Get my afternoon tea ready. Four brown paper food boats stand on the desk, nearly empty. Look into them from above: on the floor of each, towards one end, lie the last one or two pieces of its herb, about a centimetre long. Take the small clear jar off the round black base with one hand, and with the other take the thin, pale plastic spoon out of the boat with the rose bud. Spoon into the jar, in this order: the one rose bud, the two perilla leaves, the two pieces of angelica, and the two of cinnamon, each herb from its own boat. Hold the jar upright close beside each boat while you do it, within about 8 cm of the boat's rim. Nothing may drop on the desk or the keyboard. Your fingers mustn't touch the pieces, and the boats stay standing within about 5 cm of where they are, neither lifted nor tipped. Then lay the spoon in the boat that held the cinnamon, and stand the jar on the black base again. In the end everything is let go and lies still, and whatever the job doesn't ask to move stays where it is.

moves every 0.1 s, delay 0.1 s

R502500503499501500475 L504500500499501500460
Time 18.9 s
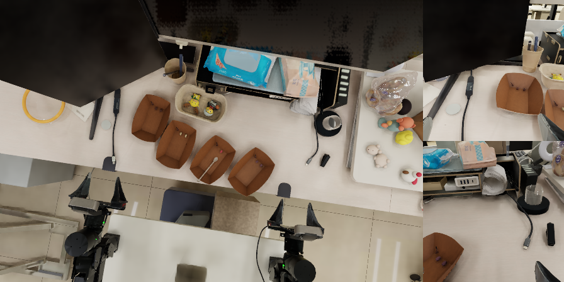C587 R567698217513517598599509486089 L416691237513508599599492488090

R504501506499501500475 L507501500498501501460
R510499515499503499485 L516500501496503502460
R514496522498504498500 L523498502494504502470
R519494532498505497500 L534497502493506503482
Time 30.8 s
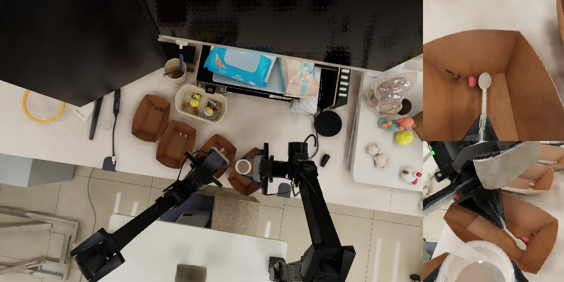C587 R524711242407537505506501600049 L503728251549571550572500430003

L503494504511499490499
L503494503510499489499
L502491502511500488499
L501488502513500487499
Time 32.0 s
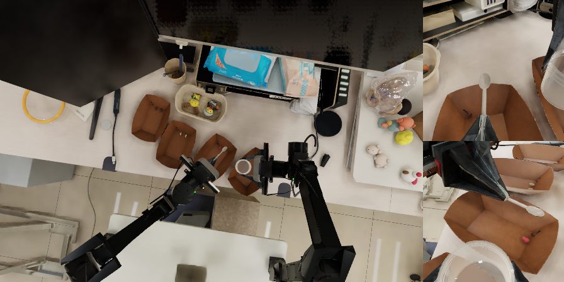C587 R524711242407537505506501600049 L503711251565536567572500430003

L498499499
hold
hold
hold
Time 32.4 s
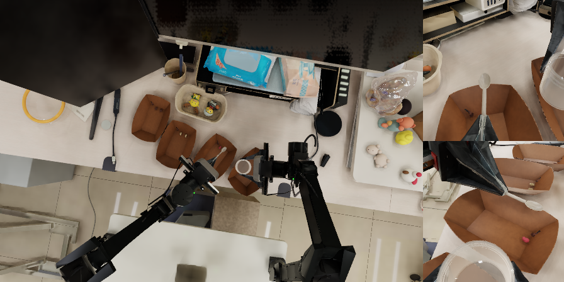C587 R524711242407537505506501600049 L503710250565537567572500430003

L498501499498499502499
L497502498496499503499
L495503494493500507499
L494504492489500510499
L492506490487500513499
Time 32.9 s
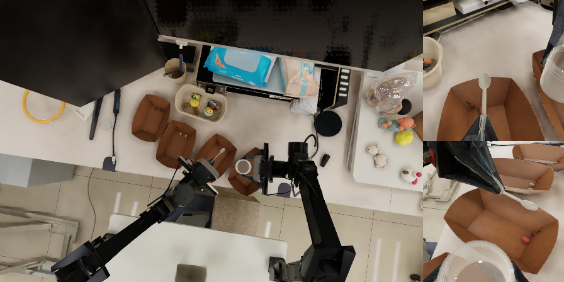C587 R524711242407537505506501600049 L502710249562544565572501431003

L491509488485500514499
L491511487484500515499
L491510487484500515499
L492510488485500514499
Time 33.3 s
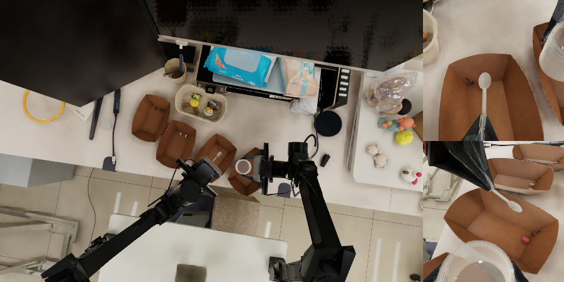C587 R524711242407537505506501600049 L499711246552564556572502431003

L492509488486499513499
L494509491489499510499
L495509492491500508499
L497507495494500504499
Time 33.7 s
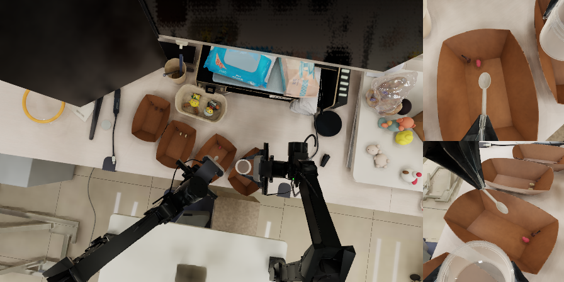C587 R524711242407537505506501600049 L497713243542578547572502431003

L499505497497500502499
L499504499
L500503499
L500502499
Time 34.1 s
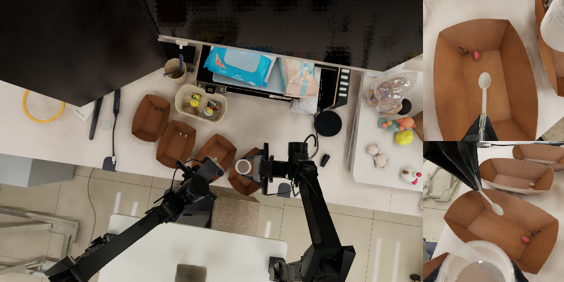C587 R524711242407537505506501600049 L496714242540580544572502431003

L500502499
L500502500
hold
hold
hold
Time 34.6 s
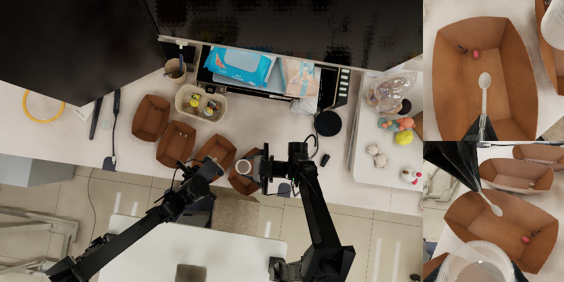C587 R524711242407537505506501600049 L496714242540580544572502431003

hold
L500503502499500500499
L501507504498500501499
L501511507498499502499
L501513509498499503499
L500514509497499503499
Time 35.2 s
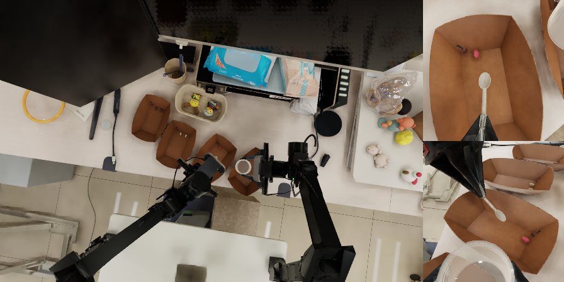C587 R524711242407537505506501600049 L497717243539582542573501431003

L500514510497500503499
L500512508498500502499
L500509506499500502499
L501505503
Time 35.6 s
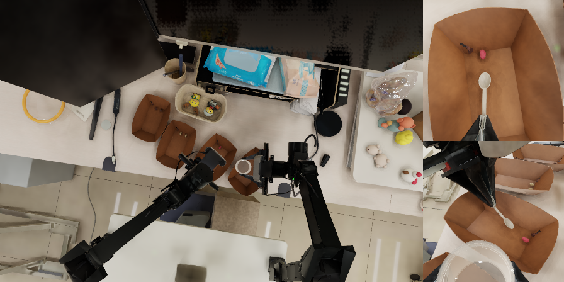C587 R524711242407537505506501600049 L496722247535585540574501433003

hold
hold
hold
hold
L501502501
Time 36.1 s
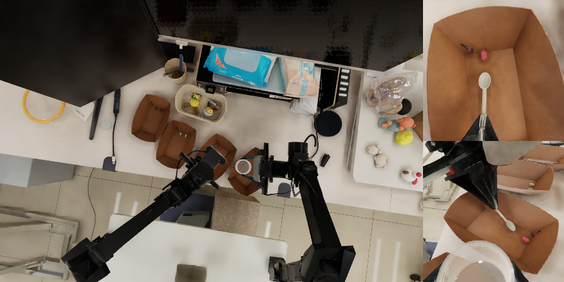C587 R524711242407537505506501600049 L497723248535585540574501433003

L502504502
L503506504
L504506506500501499499
L505505508
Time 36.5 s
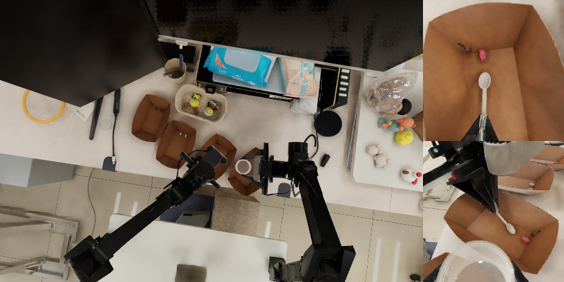C587 R524711242407537505506501600049 L497725248534586539574501432003

L506503508
L506502507
L505502507
L505502507
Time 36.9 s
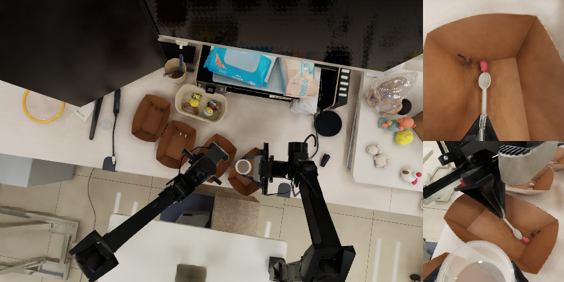C587 R524711242407537505506501600049 L499726251535585539573501432003

L505501507
L504501506
L503501505500500500499
L501502503503500498499
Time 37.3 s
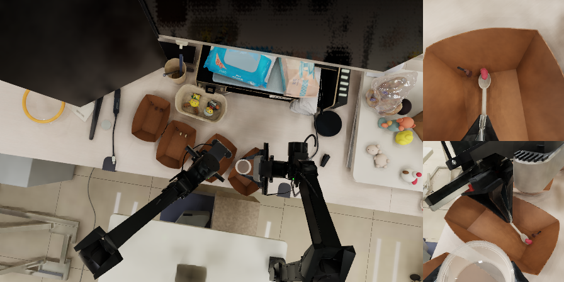C587 R524711242407537505506501600049 L501726253536585539573501432003

L500502502505500495499
L499502501507500494499
L499501501507500494499
L500500502508500493499
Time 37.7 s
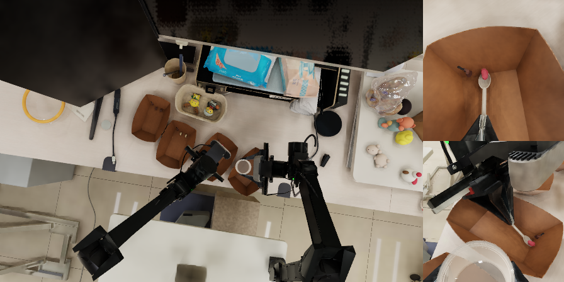C587 R524711242407537505506501600049 L502727254541580544573500432003

L500499503509499492499
L501498504510499491499
L502497504510499491499
L502496505511500491499
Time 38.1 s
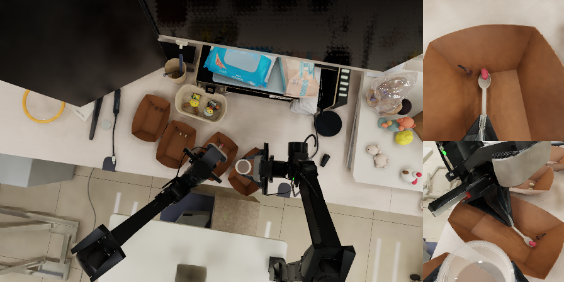C587 R524711242407537505506501600049 L502728254548572551573500432003

L503495506511500490499
L505494507511500490499
L505494507510499490499
L504493508510499490499
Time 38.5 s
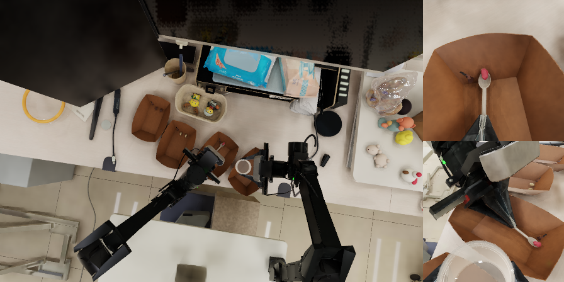C587 R524711242407537505506501600049 L503728255555560558573500431003

L504493508511499490499
L504492508511499490499
L504491508511499490499
L502487505509499492499
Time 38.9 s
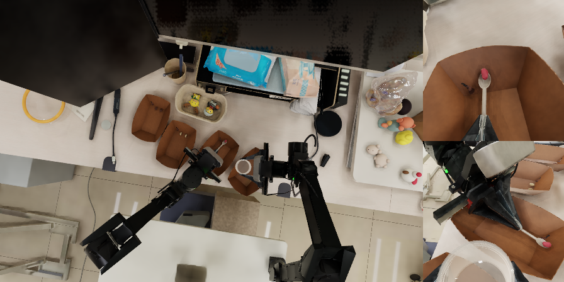C587 R524711242407537505506501600049 L505727257561546564573500431003

L500484502507499494499
L497480499506499495499
L496477497505499495499
L495472495504499496499
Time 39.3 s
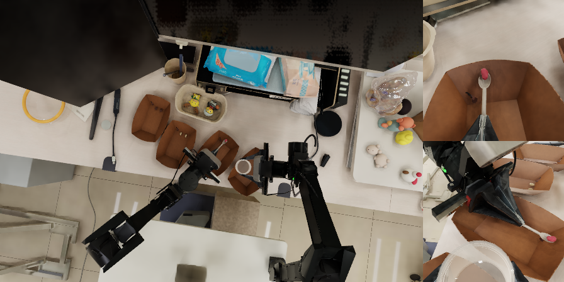C587 R524711242407537505506501600049 L504724257563539567573500432003

L494471493503499497499
L493475492
L492480492
L493487495
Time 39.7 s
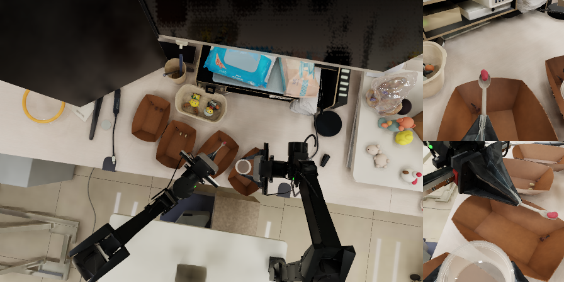C587 R524711242407537505506501600049 L503714255564534569573500432003

L495491497
L497496498
L498497499
L498497500
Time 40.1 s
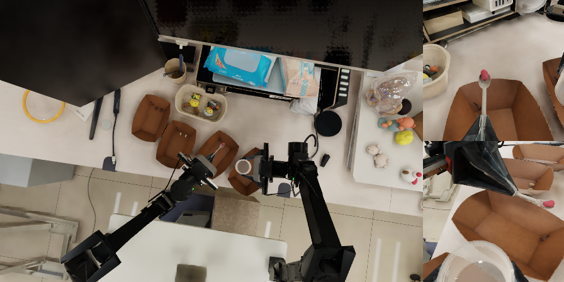C587 R524711242407537505506501600049 L502711254564535569573500432003

L498497500
L499497500
L499498500
L499498500
L499498500
